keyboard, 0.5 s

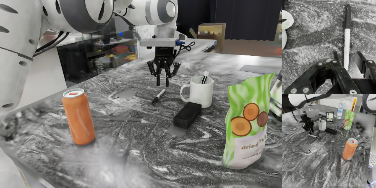R 67 316 757, -10 96 -25, -90 2 44, 35. Camera 365, -3 43 90, 100 8 0

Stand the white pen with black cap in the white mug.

> x1
